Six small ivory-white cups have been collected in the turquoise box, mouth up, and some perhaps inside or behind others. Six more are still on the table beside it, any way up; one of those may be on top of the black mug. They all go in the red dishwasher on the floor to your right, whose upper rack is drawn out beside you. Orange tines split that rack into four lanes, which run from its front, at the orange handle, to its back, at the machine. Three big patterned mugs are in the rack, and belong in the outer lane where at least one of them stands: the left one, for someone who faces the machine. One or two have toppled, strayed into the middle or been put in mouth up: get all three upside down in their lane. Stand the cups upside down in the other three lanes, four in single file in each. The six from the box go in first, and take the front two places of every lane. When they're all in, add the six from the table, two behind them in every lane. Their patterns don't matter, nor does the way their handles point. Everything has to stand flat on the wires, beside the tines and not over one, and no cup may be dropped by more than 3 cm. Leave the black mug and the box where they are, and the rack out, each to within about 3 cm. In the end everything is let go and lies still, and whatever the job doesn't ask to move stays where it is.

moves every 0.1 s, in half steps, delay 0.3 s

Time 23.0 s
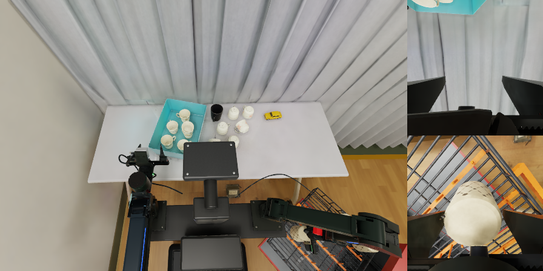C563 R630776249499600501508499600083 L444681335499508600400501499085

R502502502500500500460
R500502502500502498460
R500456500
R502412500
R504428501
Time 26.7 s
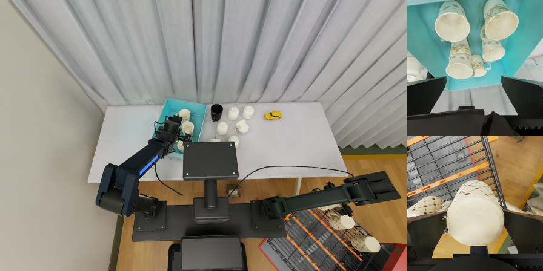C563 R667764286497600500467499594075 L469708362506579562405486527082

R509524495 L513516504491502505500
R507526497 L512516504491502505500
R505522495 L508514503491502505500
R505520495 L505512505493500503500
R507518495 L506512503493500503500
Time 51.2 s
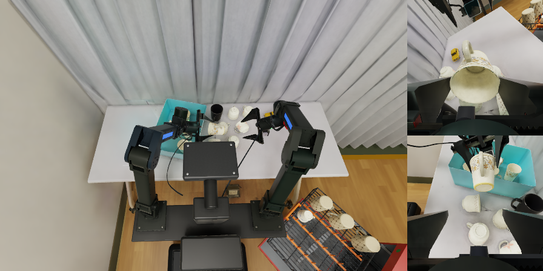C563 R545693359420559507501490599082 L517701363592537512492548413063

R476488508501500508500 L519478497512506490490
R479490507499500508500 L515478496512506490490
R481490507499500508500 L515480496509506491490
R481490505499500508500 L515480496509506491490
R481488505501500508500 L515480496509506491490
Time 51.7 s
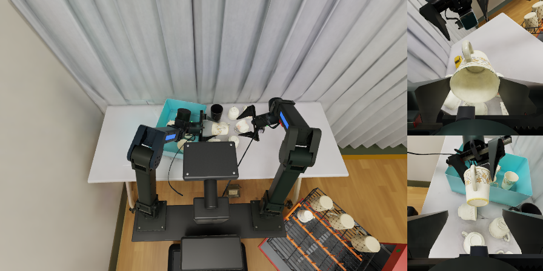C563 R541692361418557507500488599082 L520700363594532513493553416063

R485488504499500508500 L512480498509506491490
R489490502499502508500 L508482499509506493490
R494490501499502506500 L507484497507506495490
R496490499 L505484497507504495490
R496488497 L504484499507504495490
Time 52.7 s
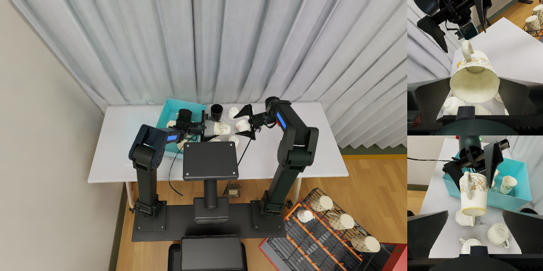C563 R538691362416554507501488599082 L523698363596527511493557418063

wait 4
R477518504
R452534506
R442540507
R450536508
R466528511
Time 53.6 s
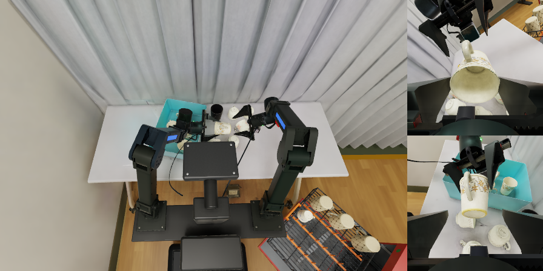C563 R534694362416554506500489599082 L523698363596527511493557418063

R474522508
R487516506
R495512503
R500508502498500500460
R502508502498500500460
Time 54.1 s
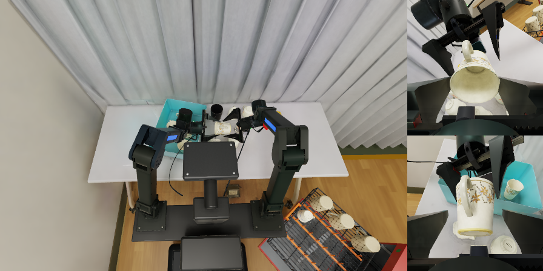C563 R525699363416553507500488599082 L523698363596527511493558418063

R500506502500500500460
R500502502500500498460
R500502502500500498460
R502502500500500498460
R502502502 L500500500500500500523
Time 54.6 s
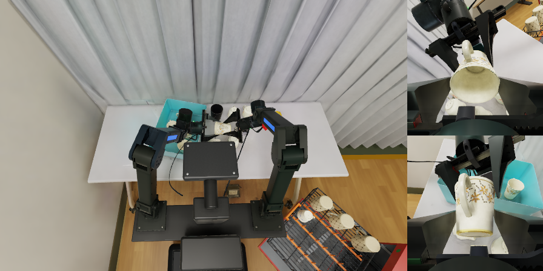C563 R525700363416553506501489599055 L523698363596527511493557418063

L500500500500500500523
L472494497500500500518
R498494500 L442492495
R523496485504498499490 L436496496495496503500
R549502472509496495490 L448504496493496505500
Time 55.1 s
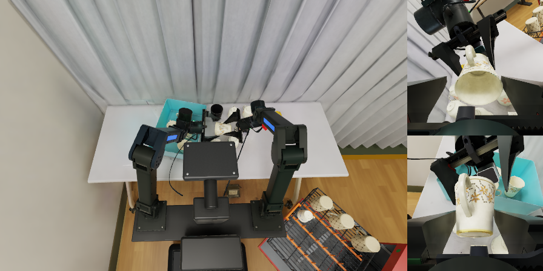C563 R526701363417555507501489599055 L522696362596526510493559420084

R565506464509496491490 L461510494493498507500
R563518460512492488490 L468516499490494511500
R558524455514490486490 L473522506488492512500
R558526453517488484490 L476524510485490516500
R558528453517488483490 L478528513485488518500
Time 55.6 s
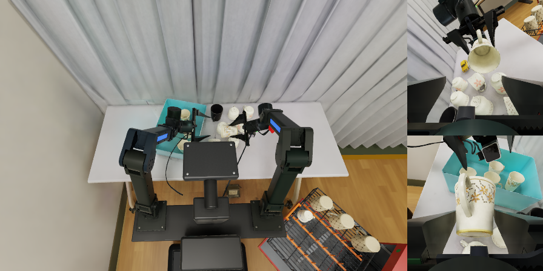C563 R537703357420559508497482598055 L510695362595529513494556418084

R556530452517486483490 L482530511485488518500
R555530450517486483490 L482530509485490518500
R555530450517484484490 L482532509485490518500
R555528450517484483490 L480536509485488520500
R555528450515484482490 L480536509485488520500
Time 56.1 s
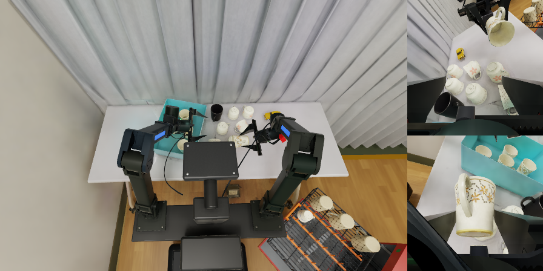C563 R549709348426567510487472595055 L506698365591539516493550413084

R555526450515484482490 L480534509485490520500
R557528448517484483490 L478534509483490519500
R557526448517484483490 L477534506483490519500
R558524453517484483490 L475534506483488519500
R560524455517484483490 L475534506485488520500
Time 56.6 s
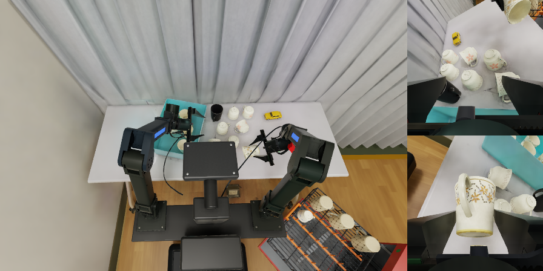C563 R565716336436576512471462588055 L503702368583552517494540409084

R560524455517484483490 L475534506483488519500
R558524455517484481490 L475532506483488517500
R558526455517484481490 L473532506483488519500
R558526455515486480490 L473534506483488519500
R556526454515486480490 L473534506481490519500
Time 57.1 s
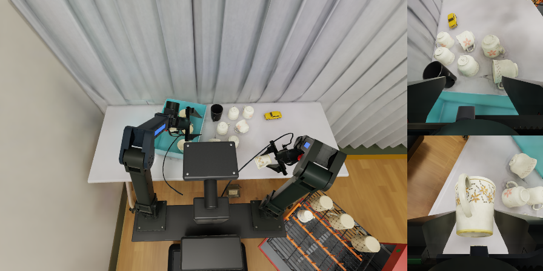C563 R579721326445582517458456579055 L499707371575563518495533406084

R554526452515486482490 L473534506481488519500
R554526452515486482490 L473534504481488519500
R551528449515486480490 L475532504481488519496
R547530447515486480490 L473532502480490521500
R545532449513486480490 L473532502480490521500
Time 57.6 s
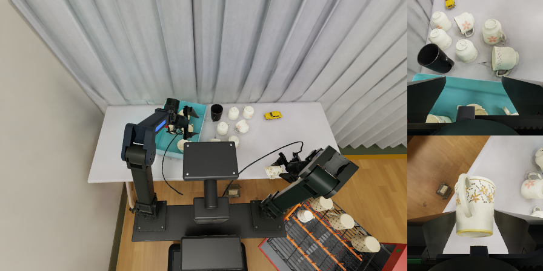C563 R593727315456587523446454570055 L495711374567573517498524403083

R543532446513486480490 L472534499480488521500
R540532444513486480490 L472534497482488521500
R538532443513486480490 L472532496482488521500
R536532443513484480490 L474530496482490521500
R534532441514484478490 L472530496482490521500
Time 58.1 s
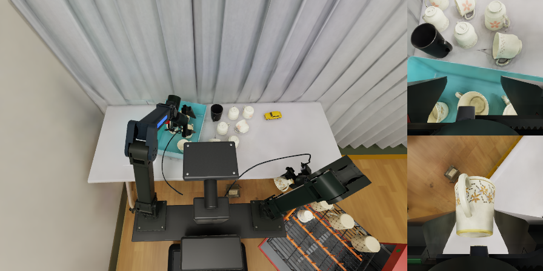C563 R604734304467590530435455562055 L491714376557581514502516401080

R530530440514484478490 L471530493482488521500
R528530440516482478490 L469528491482488521500
R526530439516482478490 L469528491484488522500
R526528441516482476490 L469528491484488522500
R527528444518482475490 L469526489484486522500
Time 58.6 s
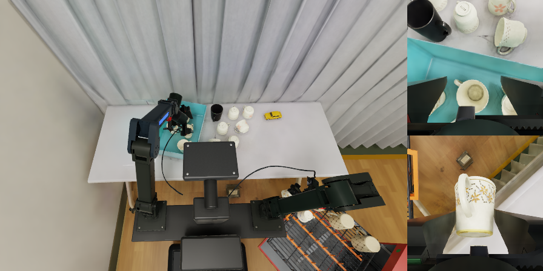C563 R613742290479590537423461551055 L487717378546588511506509401080

R527526444521482473490 L469524489484486524500
R525526447523484471490 L467524489486486524500
R522524449523484469490 L466524486486486524500
R520526449524484467490 L464522486486486522500
R518528450522486467490 L466522486486486522500
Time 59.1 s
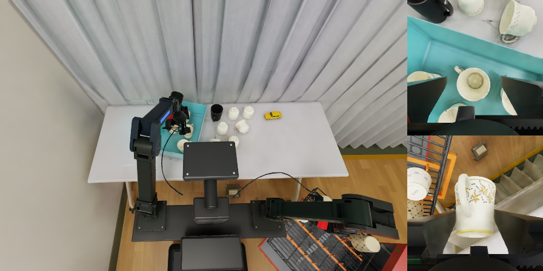C563 R620749274492588546412472538055 L483720379534594509513505401080

R516532454520488467490 L468520485486488522500
R511534455518490466490 L468520483489488520500
R507544467515492470490 L476516484490492515500
R504552476512494476490 L482514485490496511500
R501554496510496485490 L484514483492496509500
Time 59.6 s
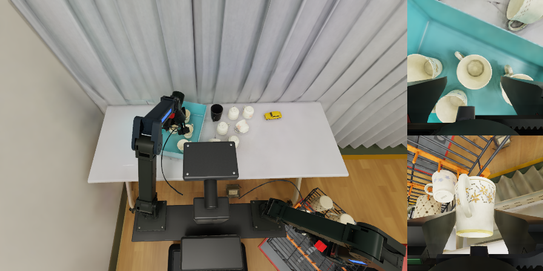C563 R626758259509582557404491528055 L478722379522597508521503402080

R497548506507498493490 L484514483492496509500
R496538513507500497490 L486512486492498509500
R496518513506502499490 L488508488493498507500
R496514512506502499490 L492508489495498505500
R496516512508502501490 L493506493
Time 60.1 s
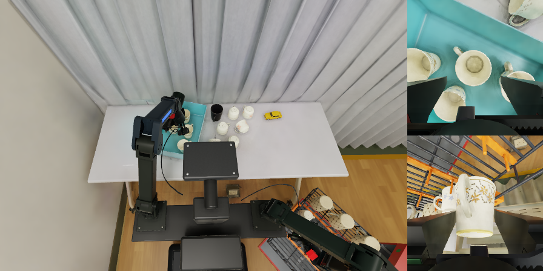C563 R626772254515579560403500524055 L477723379519598507522502402080

R494516513508502501490 L497504495
R492512513508502501490
R492510513506502501490
R494508513506502501490
R494508513506502501490
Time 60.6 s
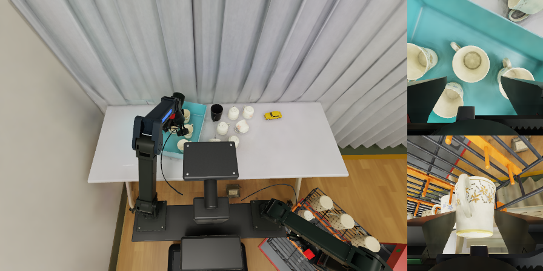C563 R627777254516579560403501525055 L476724377517598505523501403080

R494508513508502501490
R492504515508502501490
R492498515508502501490
R492494513508502501490
R492492513508502501490
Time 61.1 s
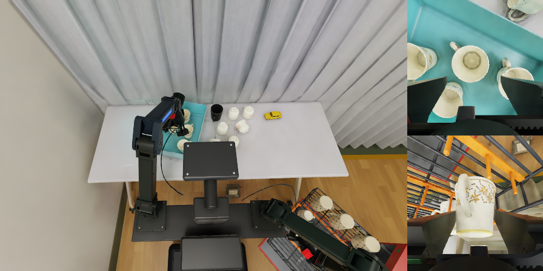C563 R627780254516579559403501525055 L476724377517598505523501403080

R492492515508502501490
R491492517508500501490
R492494513506500501490
R495496507
R497498504
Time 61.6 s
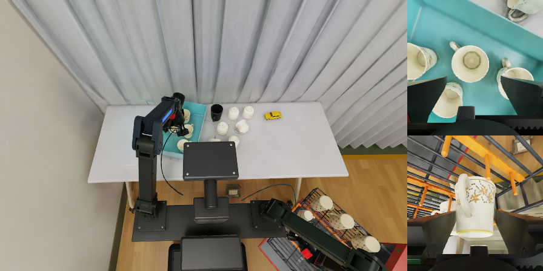C563 R627780255516578561403501525055 L476724377517598505523501403080

hold
hold
hold
R500500500500500500518 L510504512
R500500500500500500518 L522508526
R500500500500500502515 L521518520
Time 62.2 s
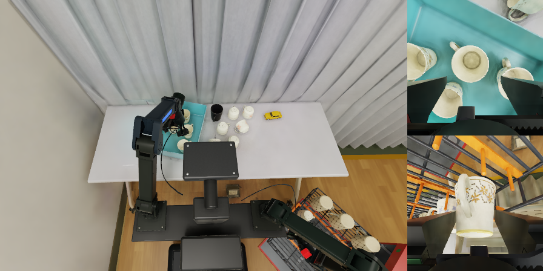C563 R626780256516577562403500525055 L476724377517598505523501403080

L511524506
R498478498 L503538505
R498454498 L503550507
R498442498 L503546505
R498442498 L505534505
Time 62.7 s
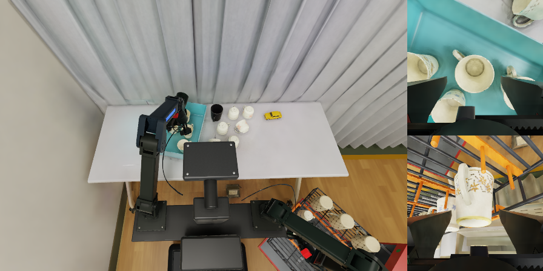C563 R626778256516576563403500525072 L479728380517598504523500403080

R495446507497500508500 L503516507
R493448515496500512500 L501508504
R490460523495498517500
R488468522495500521500
R482468536489500529500 L500502502500500500460
